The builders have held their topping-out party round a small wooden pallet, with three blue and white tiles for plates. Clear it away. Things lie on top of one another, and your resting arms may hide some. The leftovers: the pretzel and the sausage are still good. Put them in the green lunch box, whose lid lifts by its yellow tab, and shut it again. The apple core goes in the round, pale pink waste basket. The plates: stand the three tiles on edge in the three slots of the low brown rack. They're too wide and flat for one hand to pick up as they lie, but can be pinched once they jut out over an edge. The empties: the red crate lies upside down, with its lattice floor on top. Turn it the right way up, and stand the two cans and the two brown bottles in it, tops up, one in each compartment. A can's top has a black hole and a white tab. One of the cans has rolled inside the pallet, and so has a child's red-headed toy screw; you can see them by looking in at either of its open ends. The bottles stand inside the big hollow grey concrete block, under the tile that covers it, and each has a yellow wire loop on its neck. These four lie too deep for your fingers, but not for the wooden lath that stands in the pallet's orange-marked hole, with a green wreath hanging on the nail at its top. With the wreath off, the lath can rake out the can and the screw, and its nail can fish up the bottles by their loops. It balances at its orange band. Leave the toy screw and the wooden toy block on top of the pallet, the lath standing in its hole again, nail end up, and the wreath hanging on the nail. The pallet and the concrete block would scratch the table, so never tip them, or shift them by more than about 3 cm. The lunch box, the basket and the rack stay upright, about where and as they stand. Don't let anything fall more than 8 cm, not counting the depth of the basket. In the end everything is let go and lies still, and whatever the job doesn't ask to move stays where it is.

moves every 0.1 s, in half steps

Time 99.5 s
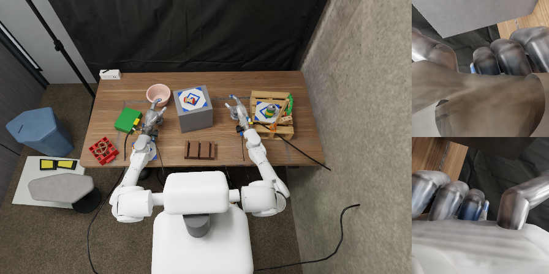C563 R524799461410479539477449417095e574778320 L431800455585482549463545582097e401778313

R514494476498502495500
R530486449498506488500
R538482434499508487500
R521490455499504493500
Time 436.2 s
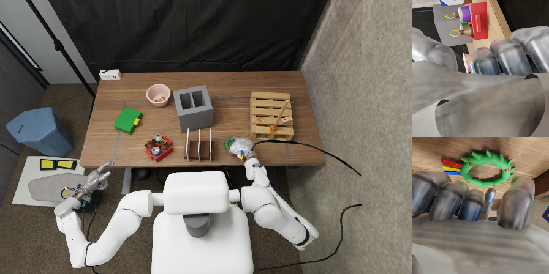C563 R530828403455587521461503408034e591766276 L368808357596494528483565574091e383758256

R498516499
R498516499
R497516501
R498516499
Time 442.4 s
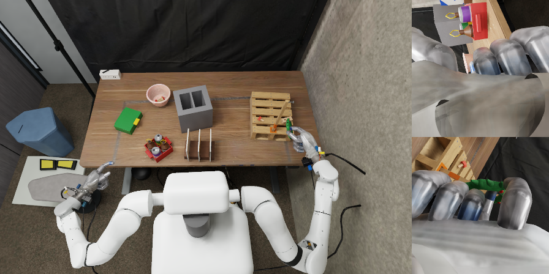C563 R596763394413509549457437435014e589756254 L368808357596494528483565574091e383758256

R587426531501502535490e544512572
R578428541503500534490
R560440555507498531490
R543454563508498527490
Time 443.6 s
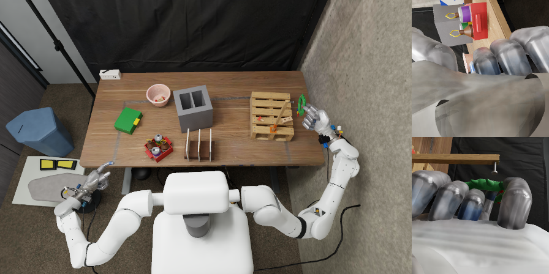C563 R609745416414470542489431428014e600759285 L368808357596494528483565574091e383758256

R486496503
R484496502
R484498502
R486498503
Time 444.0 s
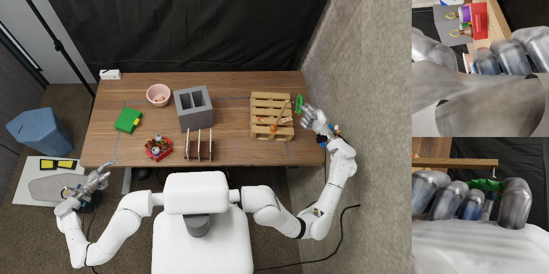C563 R606745417414470542488432428013e599760285 L368808357596494528483565574091e383758256

R493498501
hold
hold
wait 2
R490492492
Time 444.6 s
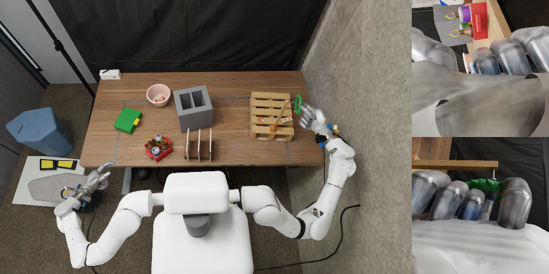C563 R605745417414470542489432428013e599760284 L368808357596494528483565574091e383758256

R481486483
R475486481
R474488485
R471494492
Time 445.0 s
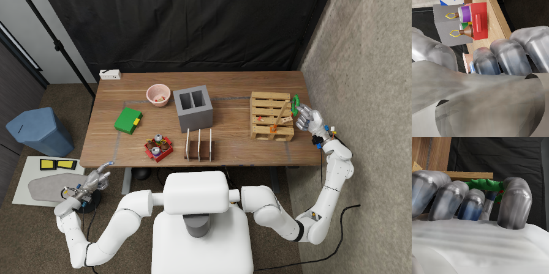C563 R600743414415470542489432428013e597762281 L368808357596494528483565574091e383758256

R468496498
R480498501
R487506501
R490514502
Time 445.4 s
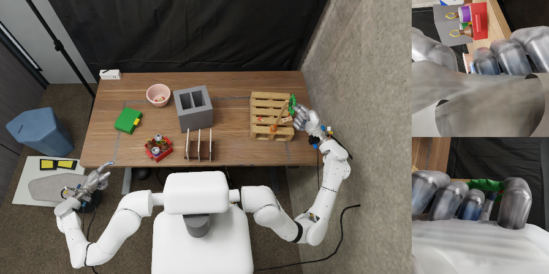C563 R597743414415470542489432428013e596763280 L368808357596494528483565574091e383758256

R493518506
R497518507
R501514507
R501512509
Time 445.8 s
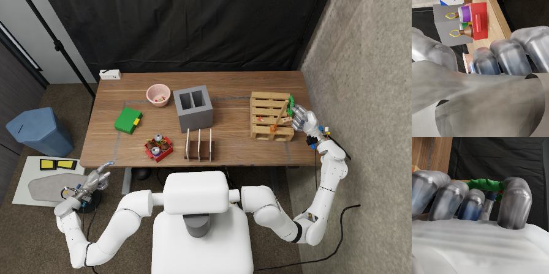C563 R596746415415470542488432428013e595764280 L368808357596494528483565574091e383758256

R502510512
R502512512
R501506507
R498502504
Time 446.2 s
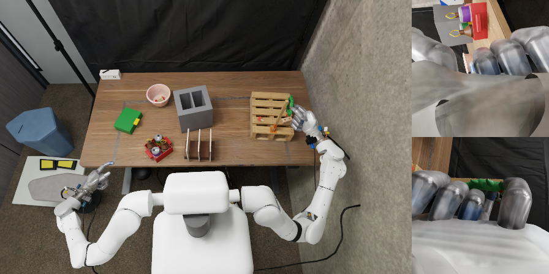C563 R596748416415470542489432428013e595764281 L368808357596494528483565574091e383758256

Re495506507
hold
hold
hold
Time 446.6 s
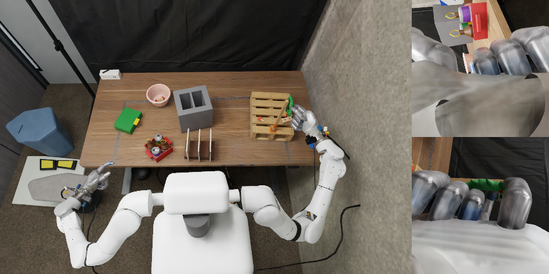C563 R596748417415470542489431428013e594765282 L368808357596494528483565574091e383758256

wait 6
R502500501501500503521
R502500501501500503521
R502502501500500500514
hold
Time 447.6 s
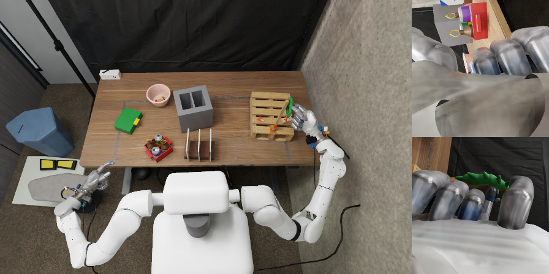C563 R596747417415469542489432428029e594765282 L368808357596494528483565574091e383758256

hold
hold
hold
hold
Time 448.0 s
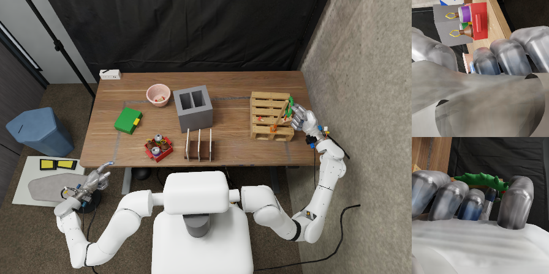C563 R596747417415469542489432428029e594765282 L368808357596494528483565574091e383758256

hold
R516506492
R534512481
R546516473
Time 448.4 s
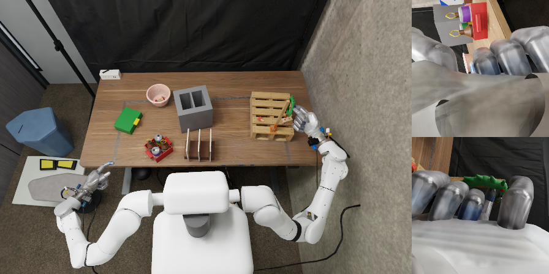C563 R600749414414469541490432427029e595764281 L368808357596494528483565574091e383758256

R546514472
R532510453500502500522
R520508435500502500522
R512506436500502500510
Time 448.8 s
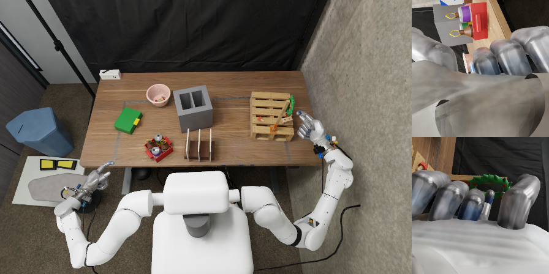C563 R605752405414469542489432428049e593763274 L368808357596494528483565574091e383758256

R510504435500502500524
R508502430500500500523
R509504432500502500512e473504456
R508500456e478506474
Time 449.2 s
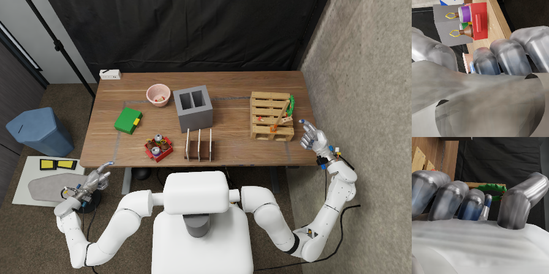C563 R606753392415469542489432428072e589763265 L368808357596494528483565574091e383758256

R504498465502502501522
R502498464500500500522
R505502463500500500511
R505500472
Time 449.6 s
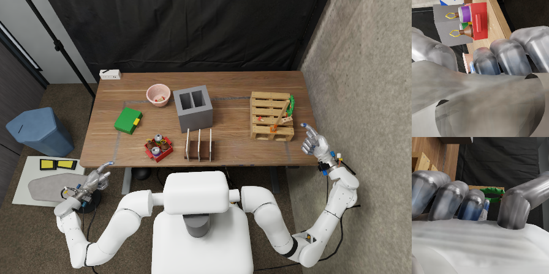C563 R606753386414469542489432428092e587763261 L368808357596494528483565574091e383758256

R505500478
R504500480
R503500482
R502500484
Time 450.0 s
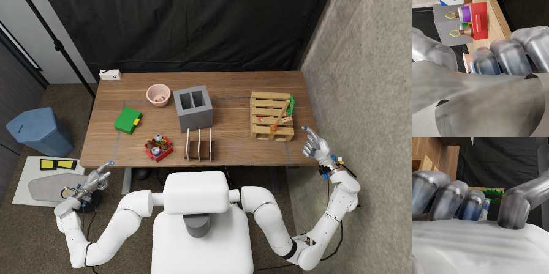C563 R606753382415469542489432428092e586762259 L368808357596494528483565574091e383758256

R502498484
R502498484
R502498490
R502498496
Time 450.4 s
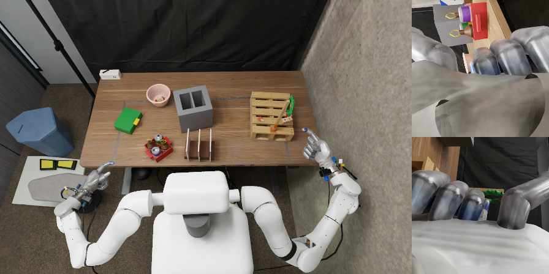C563 R607754380415469542489432428092e585762257 L368808357596494528483565574091e383758256

hold
hold
hold
hold
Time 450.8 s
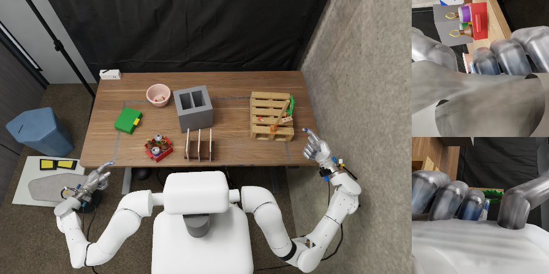C563 R607753380415469542489432428092e585762257 L368808357596494528483565574091e383758256

hold
hold
hold
hold
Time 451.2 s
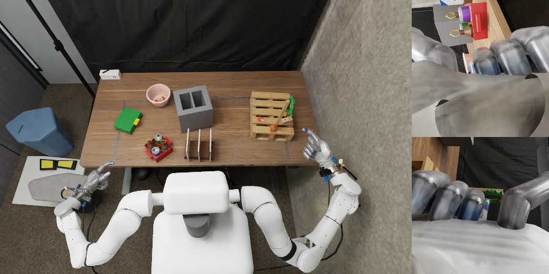C563 R607753380415469542489432428092e585762257 L368808357596494528483565574091e383758256

hold
hold
hold
hold
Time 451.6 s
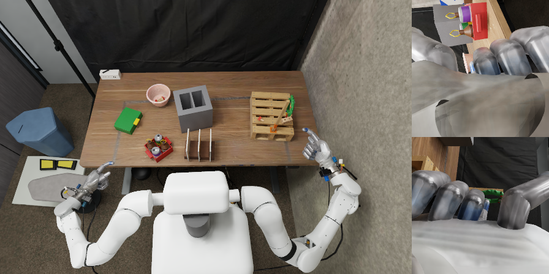C563 R607753380415469542489432428092e585762257 L368808357596494528483565574091e383758256

done
